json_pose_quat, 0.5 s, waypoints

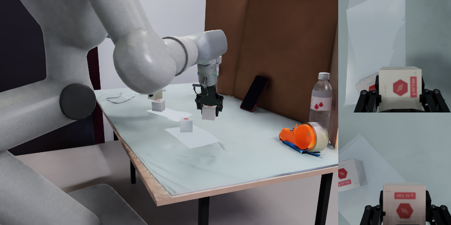R 433 -128 97, 37 34 -86, 65 -76 -2, 41. L 419 218 96, 10 -48 -87, -98 -20 0, 38. Camera -271 -976 416, 51 81 -29, 84 -54 0
{"right": {"position": [0.433, -0.128, 0.097], "rotation": [0.098, -0.907, -0.331, -0.242], "gripper": 0.041}, "left": {"position": [0.419, 0.218, 0.096], "rotation": [0.157, 0.749, -0.613, 0.196], "gripper": 0.038}}

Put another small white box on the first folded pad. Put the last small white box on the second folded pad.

{"right": {"position": [0.388, -0.131, 0.061], "rotation": [0.118, -0.859, -0.442, -0.229], "gripper": 0.030}, "left": {"position": [0.472, 0.136, 0.071], "rotation": [0.149, 0.778, -0.573, 0.211], "gripper": 0.033}}
